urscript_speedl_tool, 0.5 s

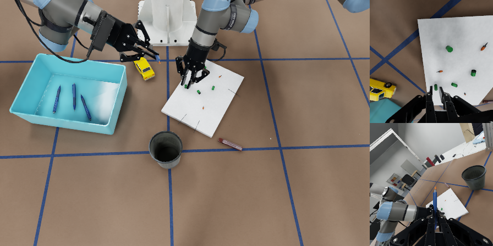R -66 574 483, 85 49 -16, -49 65 -58, 9. L 41 766 509, -25 88 -39, 84 0 -54, 24. Camera 802, 4 91 41, 100 -5 0

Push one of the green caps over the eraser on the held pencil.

speedl(in_tool([0.000, 0.000, 0.000, 0.00, 0.00, 0.00]), a=5) # right
rq_move(254) # right
speedl(in_tool([-0.001, 0.001, -0.001, 0.00, 0.00, 0.00]), a=5) # left
rq_move(192) # left
